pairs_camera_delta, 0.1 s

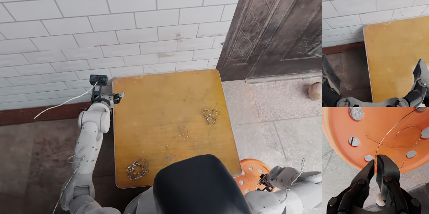R 611 451 1407, 2 41 91, -69 -66 31, 1. L -232 -69 1064, 4 -51 86, 100 2 -3, 126. Camera 1300, -2 -40 -91

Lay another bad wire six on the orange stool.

R: position x=+2 y=+8 z=+19 rotation rx=+0.0 ry=-0.2 rz=-0.4 grip=-1 | L: grip=+1
